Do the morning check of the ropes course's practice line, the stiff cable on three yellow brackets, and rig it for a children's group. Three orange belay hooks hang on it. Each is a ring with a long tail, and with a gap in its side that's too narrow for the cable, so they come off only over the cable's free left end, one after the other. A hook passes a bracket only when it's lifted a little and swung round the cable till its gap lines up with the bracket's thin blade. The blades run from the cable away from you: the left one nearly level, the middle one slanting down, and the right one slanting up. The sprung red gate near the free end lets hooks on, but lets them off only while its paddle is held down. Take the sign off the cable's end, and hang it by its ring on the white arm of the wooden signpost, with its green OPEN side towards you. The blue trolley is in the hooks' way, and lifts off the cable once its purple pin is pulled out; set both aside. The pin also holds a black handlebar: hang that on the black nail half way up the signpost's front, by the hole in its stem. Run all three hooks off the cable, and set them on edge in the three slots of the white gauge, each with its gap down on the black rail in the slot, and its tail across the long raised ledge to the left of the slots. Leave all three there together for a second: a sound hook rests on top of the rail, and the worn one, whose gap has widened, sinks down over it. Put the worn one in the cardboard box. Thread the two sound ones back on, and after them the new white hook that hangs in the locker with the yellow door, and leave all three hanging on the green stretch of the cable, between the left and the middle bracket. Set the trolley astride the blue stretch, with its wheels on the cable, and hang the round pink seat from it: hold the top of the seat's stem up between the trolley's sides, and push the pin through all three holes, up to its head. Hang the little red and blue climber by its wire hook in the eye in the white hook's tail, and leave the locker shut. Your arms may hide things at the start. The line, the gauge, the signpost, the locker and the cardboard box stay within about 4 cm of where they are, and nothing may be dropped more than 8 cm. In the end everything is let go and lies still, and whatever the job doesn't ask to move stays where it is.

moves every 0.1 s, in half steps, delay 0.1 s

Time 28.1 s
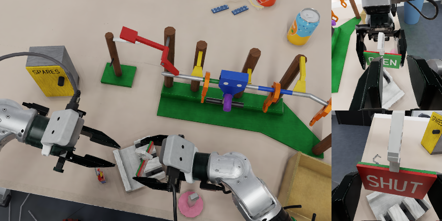C562 R485632297404525515514492599067e551625250 L480616293589540479475507403027e411618274

R506500490498490500490
R506498489498486500504
R505498487498486500500
R505498487500486500490
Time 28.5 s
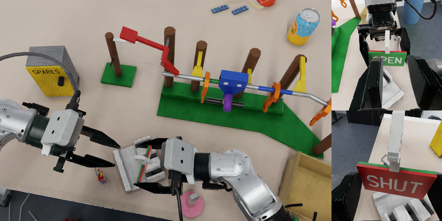C562 R485632294403525507505492600067e551625250 L480616293589540479475507403027e411618274

R507500492500492500490
R506500501498498500504
R507500505
R507500505498502500490
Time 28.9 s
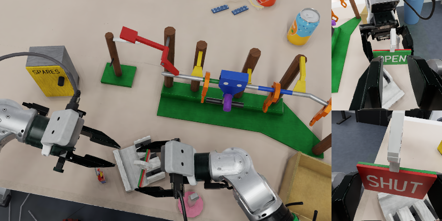C562 R485632293403526502500491600067e551624251 L480616293589540479475507403027e411618274

R507500505
R505500505498502500504
R505498505
R503498503498502502490
